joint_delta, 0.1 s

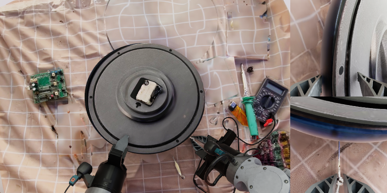R joints -83 -65 30 -41 20 -14 14, 272 -131 16, 40 50 -77, 78 -63 0, 6. L joints 114 -89 -73 -68 -84 -1 -1, 265 50 75, 68 -25 -69, 66 -21 72, 38. Camera 302 -5 741, 13 1 -99, 0 -100 -1

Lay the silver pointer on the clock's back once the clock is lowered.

R457565508445509478497496 L500500500500500500500472
